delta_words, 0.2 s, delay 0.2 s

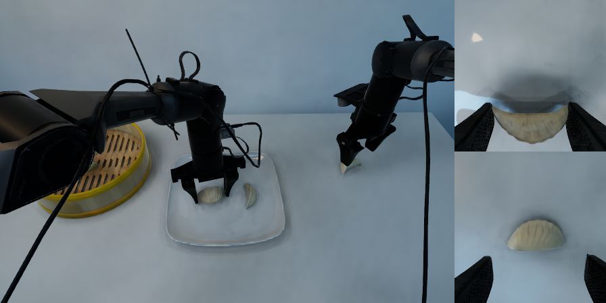R 281 458 462, 0 100 0, 85 0 52, 74. L -44 487 377, 2 100 -8, 97 0 23, 58. Camera 513, -1 70 72, 100 2 0

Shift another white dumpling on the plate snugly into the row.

R right 0 open 1 L right 10 up 19 away 2 ccw 21 tipright 4 close 5
